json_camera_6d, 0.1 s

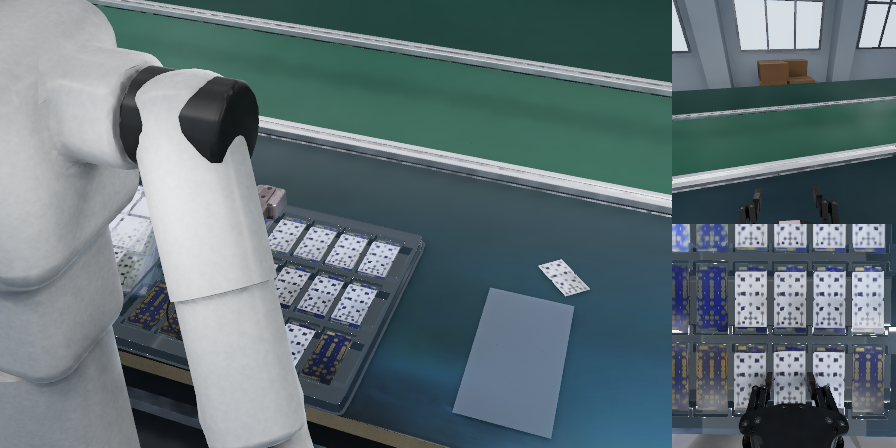R -114 142 1132, 13 52 84, 93 22 -28, 46. L -358 -248 1412, 46 -27 85, 88 28 -38, 71. Camera 830, 0 -80 -60
{"right": {"position": [-0.114, 0.142, 1.132], "rotation": [0.332, -0.824, 0.458, 0.934, 0.219, -0.283], "gripper": 0.046}, "left": {"position": [-0.358, -0.248, 1.412], "rotation": [0.137, -0.920, -0.368, 0.879, 0.284, -0.383], "gripper": 0.071}}

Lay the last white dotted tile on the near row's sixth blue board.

{"right": {"position": [-0.109, 0.133, 1.129], "rotation": [0.332, -0.825, 0.458, 0.934, 0.220, -0.281], "gripper": 0.045}, "left": {"position": [-0.358, -0.248, 1.412], "rotation": [0.137, -0.920, -0.368, 0.879, 0.284, -0.383], "gripper": 0.071}}
